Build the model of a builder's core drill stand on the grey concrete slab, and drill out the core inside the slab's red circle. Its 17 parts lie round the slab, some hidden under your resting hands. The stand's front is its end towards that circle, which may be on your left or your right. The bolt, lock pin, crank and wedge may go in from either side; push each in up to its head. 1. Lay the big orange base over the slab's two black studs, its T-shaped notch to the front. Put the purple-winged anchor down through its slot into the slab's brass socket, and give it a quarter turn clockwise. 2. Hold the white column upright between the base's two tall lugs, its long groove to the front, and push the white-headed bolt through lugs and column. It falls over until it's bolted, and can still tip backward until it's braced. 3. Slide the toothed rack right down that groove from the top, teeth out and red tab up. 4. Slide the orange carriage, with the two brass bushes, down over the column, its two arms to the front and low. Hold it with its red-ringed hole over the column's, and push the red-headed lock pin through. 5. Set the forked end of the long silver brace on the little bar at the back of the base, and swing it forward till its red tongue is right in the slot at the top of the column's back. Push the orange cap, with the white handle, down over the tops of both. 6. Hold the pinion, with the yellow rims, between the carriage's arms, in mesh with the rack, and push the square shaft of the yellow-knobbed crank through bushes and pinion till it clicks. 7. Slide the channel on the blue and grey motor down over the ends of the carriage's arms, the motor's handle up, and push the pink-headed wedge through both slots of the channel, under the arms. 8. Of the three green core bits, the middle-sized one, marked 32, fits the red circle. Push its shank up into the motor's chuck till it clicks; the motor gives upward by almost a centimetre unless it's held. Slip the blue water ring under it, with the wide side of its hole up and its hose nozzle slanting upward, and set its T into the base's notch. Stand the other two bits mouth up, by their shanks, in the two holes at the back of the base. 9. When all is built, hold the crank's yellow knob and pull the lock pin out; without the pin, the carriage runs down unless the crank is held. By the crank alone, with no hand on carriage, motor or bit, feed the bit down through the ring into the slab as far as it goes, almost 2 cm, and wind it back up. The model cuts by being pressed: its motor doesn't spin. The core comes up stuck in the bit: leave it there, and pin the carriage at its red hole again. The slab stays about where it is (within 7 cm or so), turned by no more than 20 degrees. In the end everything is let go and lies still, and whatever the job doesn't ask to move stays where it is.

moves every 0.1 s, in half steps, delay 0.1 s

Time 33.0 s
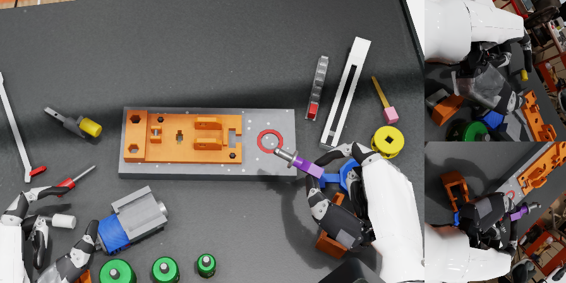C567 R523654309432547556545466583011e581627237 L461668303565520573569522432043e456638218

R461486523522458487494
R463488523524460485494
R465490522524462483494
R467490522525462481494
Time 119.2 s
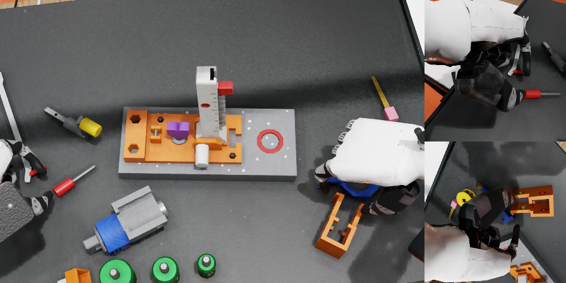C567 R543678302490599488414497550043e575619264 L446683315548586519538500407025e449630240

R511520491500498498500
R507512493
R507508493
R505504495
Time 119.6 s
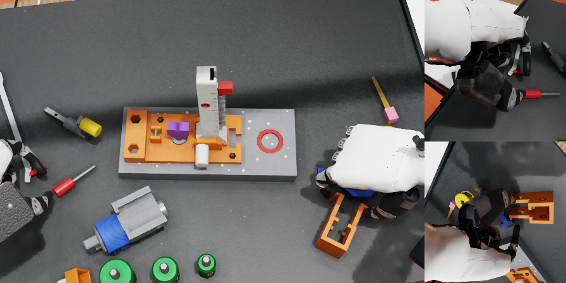C567 R544679302491599489413498548044e574619264 L446683315548586519538500407025e449630240

R505504495
R505504495
R505502495
R504502497
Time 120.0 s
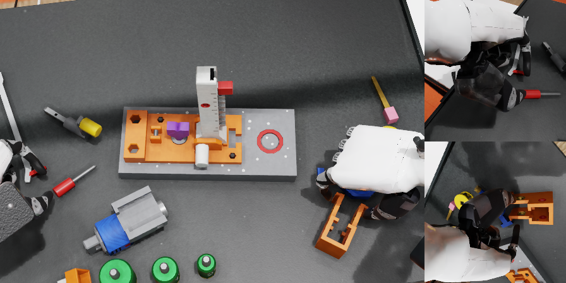C567 R544680301491599489413498549044e575619264 L446683315548586519538500407025e449630240

hold
hold
hold
hold
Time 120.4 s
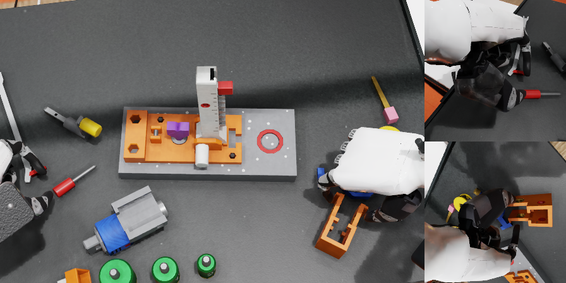C567 R544680301491599488413498550044e575619264 L446683315548586519538500407026e449630240

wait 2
L502506500
L506512501
L508516499
L508518499
R498508500 L506516501
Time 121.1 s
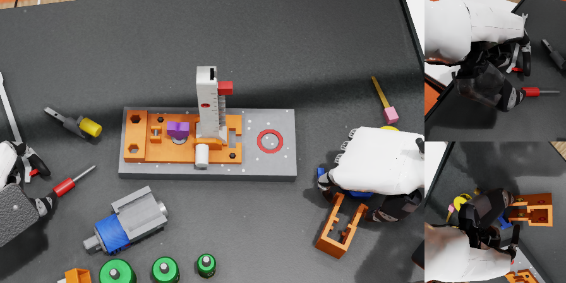C567 R544680301491599488413498550044e574619264 L447685315548586520538500407026e450630241

R498518502 L504518501
R500528500 L504518501
R502534498 L504520499
R502534498 L504520499
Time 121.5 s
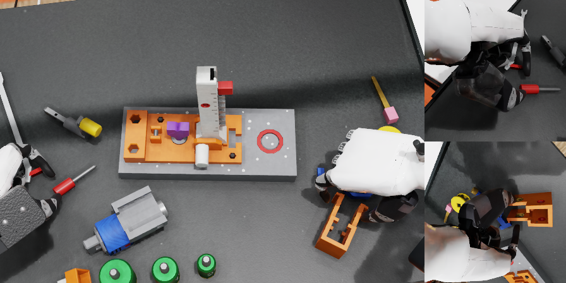C567 R544683301489599489413496550044e573619266 L448688316548586520538500407026e451630242

R504534499 L506520499
R504532497 L506520499
R507532495 L506520499
R504522497 L504514499
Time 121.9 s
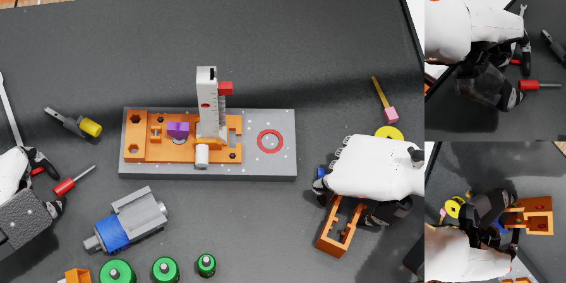C567 R543687301489599489414496550044e571619267 L448691316548586520538500408026e452630244

R504514497 L502510496
R504508497499498496496 L502504498500500500496
R500506498
R502506496
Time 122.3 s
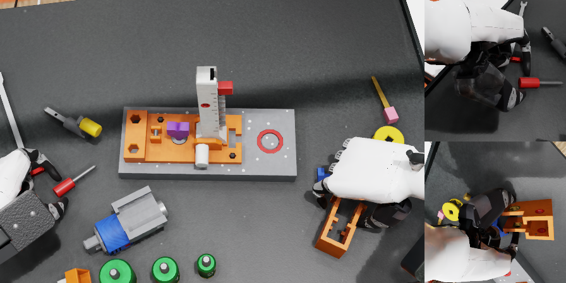C567 R544688301489599489414497550044e570619268 L449692316548585520538500408026e452630245

R501506496
hold
hold
R500502500500498500460 L500502498500500500476
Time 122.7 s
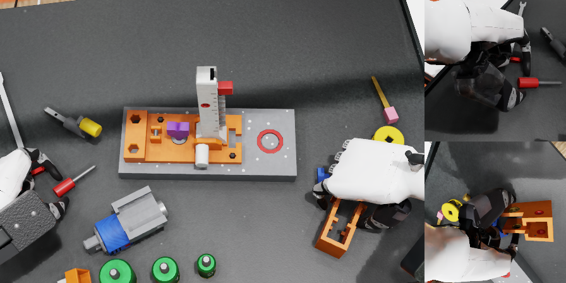C567 R544689301490599488413497550044e569619268 L449692316548586520538500407026e452630245

R500502500500500500460 L498502498498498500476
R502502498500500500471 L498500498500498500490
R502500498500500500471 L500500498498500500490
R502500498500502500471 L500500498500500500490
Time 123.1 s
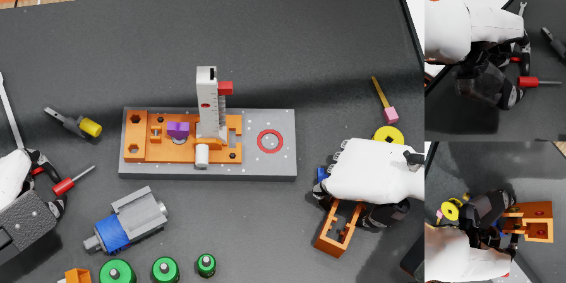C567 R544689301490599489413497549034e570619268 L449692316548586520538500408015e452630244

R502482498 L498484498
R502464500 L498466500
R498448504 L498450504
R485436510505498507490 L497438510
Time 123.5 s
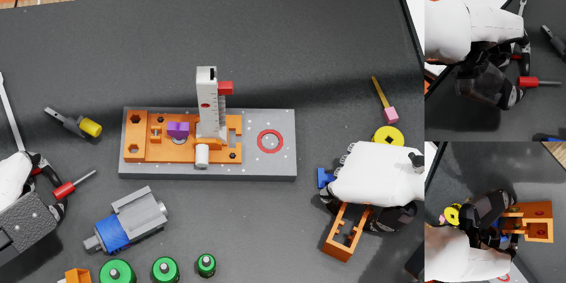C567 R546686300493599487413501550034e572619266 L450689314548586517537498407015e451631242

R485452510505498507490 L495452509
R487470510503498506490 L493470509
R491484509503500506490 L493486507
R495490505 L489490505
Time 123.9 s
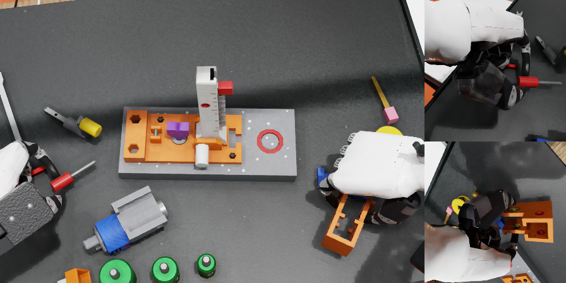C567 R545681300492599487413499549034e575619264 L450685315548586518537499407015e450631240

R493492505 L491490507
R493490507 L491490505
R495492507 L493492505
R495494505 L496494503
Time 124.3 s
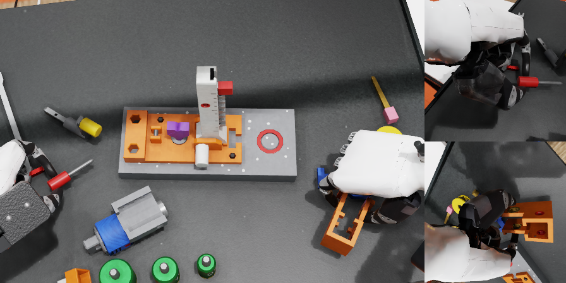C567 R544681300491599488413498549034e575619264 L449684315548586519538500408015e450631239

R498496504
hold
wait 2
R494470501495510505490 L504496499510498497490
R490440503493522511490 L510490497523496493490
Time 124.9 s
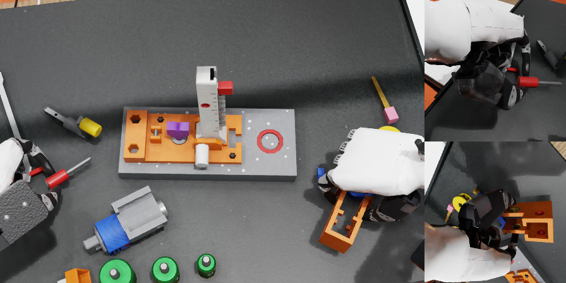C567 R544680301490599487414498550034e575619263 L449684315548586521539501408015e450631238

R483432506494524515490 L512486502527496493490
R479424509492524519490 L516480504534498490490
R474422511487526523490 L516478500538498489490
R481440508489522521490 L514484498530498490490
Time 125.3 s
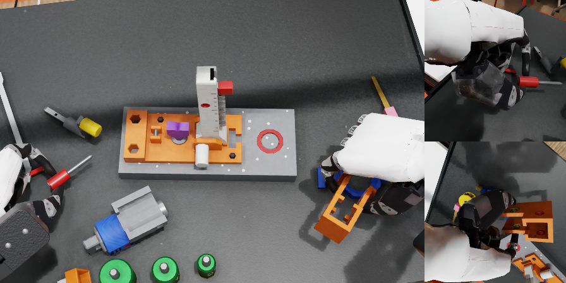C567 R541667302479597484422494563034e578620260 L450682315551578537541515410015e451634234

R479440509485522522490 L515482494530498488490
R478434511483526522490 L515480492534500484490
R483448510486520518490 L515486490528502487490
R476444513486522518490 L516482488528502483490
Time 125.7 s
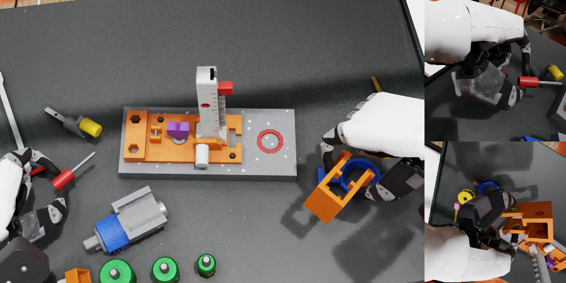C567 R536657303465592480432490573034e579619259 L453678315555567550543529414015e452635231

R476440515480526518490 L518476484531504480490
R478448513484522514490 L516484486522504483490
R477446519485524510490 L518476482521504478490
R473442523483528508490 L521470480522506473490
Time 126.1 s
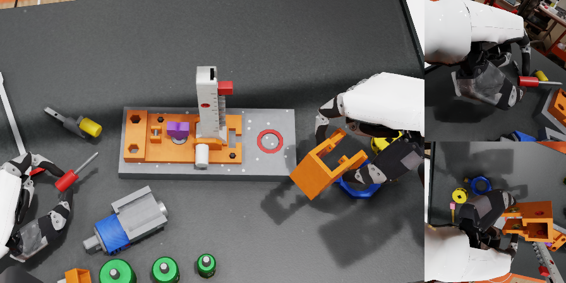C567 R532648306456587476443493582034e579618259 L455675314562554557544537418015e453635233

R477450521485524506490 L518472482519504476490
R473450525486530502490 L519470478512506471490
R468448532484536496490 L526464473507506463490
R459448539486542486490 L531454476502506456490
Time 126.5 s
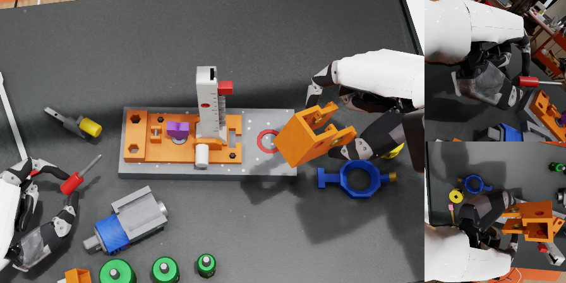C567 R525636311450583477457498590034e577616264 L459669311572537559547536419015e454636232

R460462541487542478490 L533450478494504455490
R465478540493542473490 L532450486485502456490
R467490540498542467490 L535452490479502455490
R471500539503540464490 L537460491475500457490
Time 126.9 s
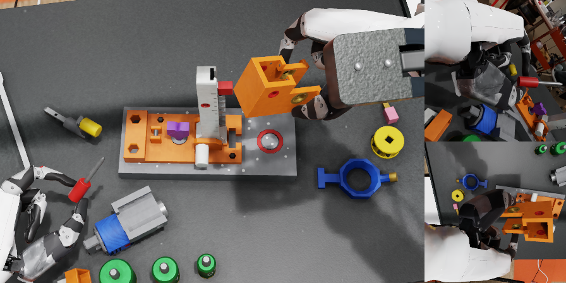C567 R515629318456588483477507597034e569609273 L464662307579522557554518418015e456638222

R473504539507538463490 L542468489471500458490
R479512540509538463490 L544474489469502460490
R481516542513538463490 L545480492467502461490
R483524540517530464490 L546486490465500461490
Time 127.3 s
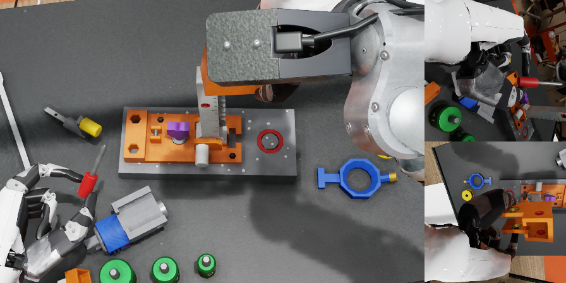C567 R506631323476597493497506600034e556602280 L469655306582512556558489419015e456637214

R483528540518524466490 L546490490462500463490
R496518530515516478490 L546492490462500463490
R505502525512512487490 L544494489462500465490
R512490520511508495490 L539496491462498465490
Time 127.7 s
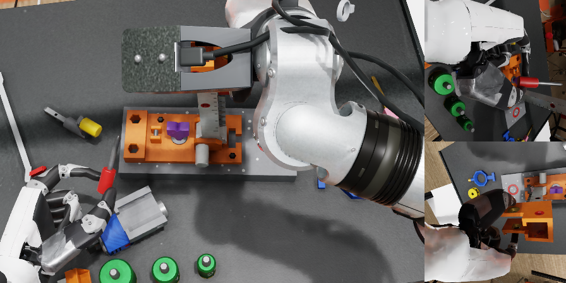C567 R504636326487599498504503600034e548601282 L476653304583507556554462425015e456636214

R506488515510504497490 L535494492464496465490
R504486515510502497490 L539498495464498463490
R504488513510502497490 L541500495464498463490
R503492510506502499490 L541502495464500463490
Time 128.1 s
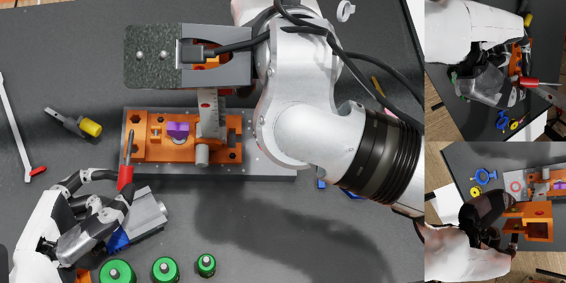C567 R505635327487599501505500600034e548601282 L481652305582502558547441435015e457638217

R501494506 L543504493464500463490
R499496504 L545508496464500463490
R500496502 L547510496464502463490
L549514498465502461490
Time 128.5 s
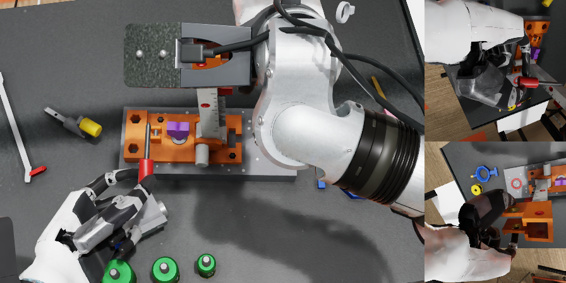C567 R505635328488599502506499600034e547601282 L488651305580496560535422449015e461640223

L551514498465504459490
L552514501469506460490
L550514502474508464490
L544512502479506471490
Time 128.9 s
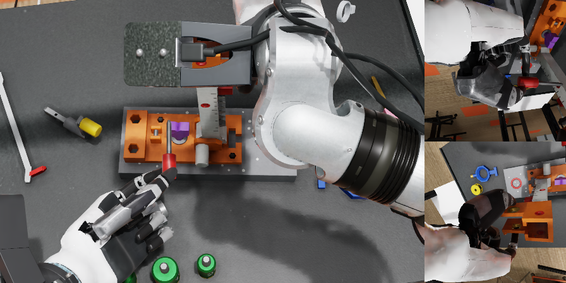C567 R505635328488599502506499600034e547601282 L495652307578490562517409463015e465642229

L540510501485508476490
L536506501489508478490e499498508
Re502490502 L532506502490510483490e495498509
Re502490502 L538504501492510483490
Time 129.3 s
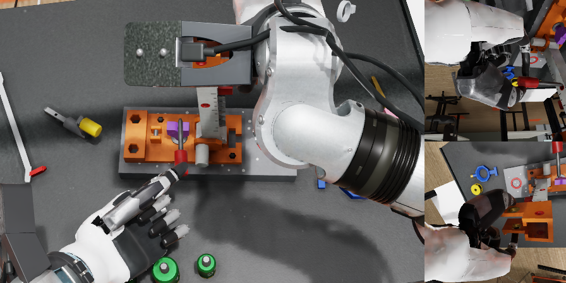C567 R505634329487599503506498600034e547600282 L496653309576487564508405470015e467642232

R501504496 L542504499494512481490
R499508496 L540506499494510481490
R500506498 L534506498496510487490
R502504498 L529504496497508494490
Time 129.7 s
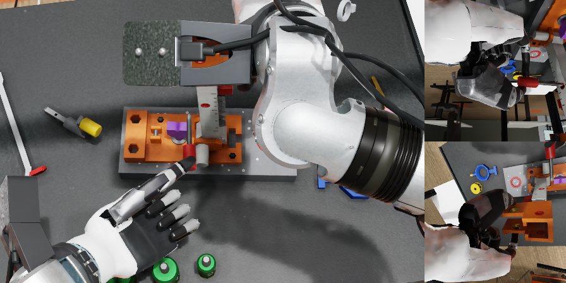C567 R504634328487599503505498600034e548599282 L499654310576482562499404473015e466641234

L525502491499508496490
L523500491499508496490
L525500491499508496490
L525500491499508496490
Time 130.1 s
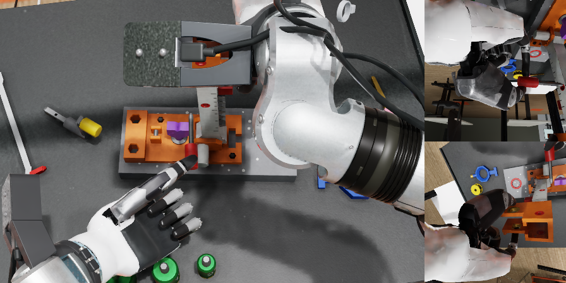C567 R505635328487599502506499600034e548599282 L500654310576482562499404474015e466641234

L521498491500506498490
L513498494
L506498497
hold
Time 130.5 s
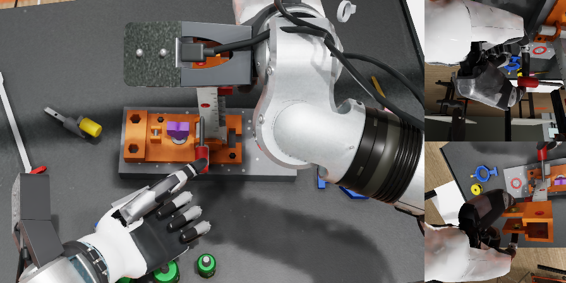C567 R505635328487599502506498600034e548599282 L502654309578481560497404473015e467641234

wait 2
R500504500
R500510498
R500514498
R501514496
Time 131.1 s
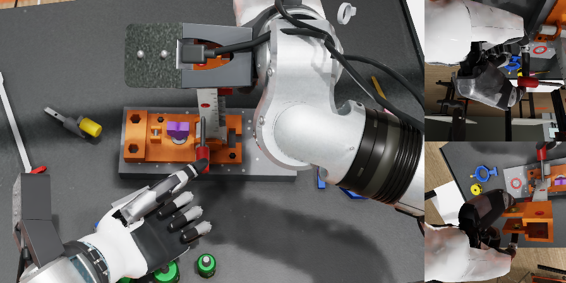C567 R505636328487599502506499600034e548600282 L502654309578481560497404473015e467641234

R498508498
hold
hold
hold
